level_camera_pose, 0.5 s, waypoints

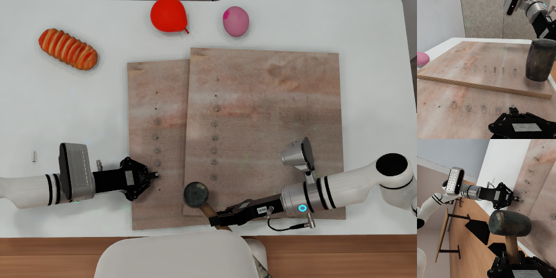R 43 777 16, -87 45 -21, 37 87 34, 24. L -92 845 108, 84 51 19, 22 0 -98, 1. Camera 881, 3 98 22, 100 -3 0
R511694254413545479537587534024 L477711277584551519522500402001

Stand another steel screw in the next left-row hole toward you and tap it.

R511694254413545479537587534000 L477713277584552519522500402000
